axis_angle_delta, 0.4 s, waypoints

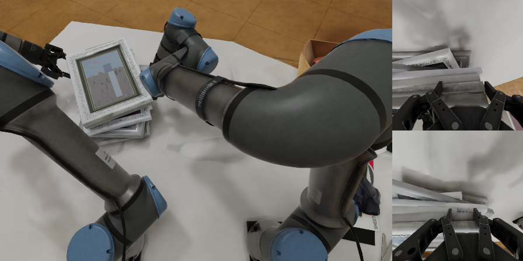R 528 181 129, -21 45 -87, -91 -42 0, 50. L 654 542 120, 14 -66 -74, 98 21 0, 88. Camera 79 -5 754, 42 1 -91, 2 -100 0

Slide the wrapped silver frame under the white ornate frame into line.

right position: -1.0 0.3 0.2; rotation: 0.00 0.02 -1.00 1.6
left position: 0.2 -0.5 -0.2; rotation: 0.08 0.09 -0.99 1.9; gripper: 8.7
